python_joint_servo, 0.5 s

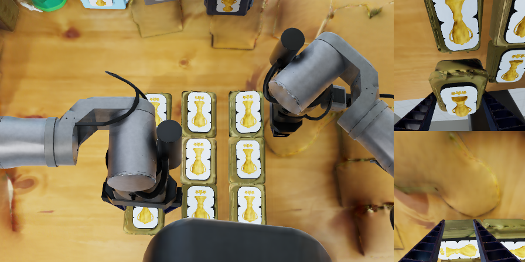R joints -57 -34 53 -79 -59 81 45, 392 -119 41, 1 0 -100, -100 -8 -1, 51. L joints -57 48 -69 -119 75 87 7, 182 109 87, -23 -1 -97, 2 -100 1, 70. Camera 136 10 1130, 19 2 -98, 9 -100 0
right.servo_j([-0.987, -0.602, 0.931, -1.376, -1.030, 1.420, 0.778])
right.gripper.move(0.051)
left.servo_j([-1.001, 0.841, -1.208, -2.080, 1.302, 1.521, 0.114])
left.gripper.move(0.070)

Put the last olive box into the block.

right.servo_j([-0.982, -0.590, 0.938, -1.351, -1.023, 1.403, 0.768])
right.gripper.move(0.050)
left.servo_j([-0.989, 0.825, -1.201, -2.075, 1.307, 1.523, 0.042])
left.gripper.move(0.052)
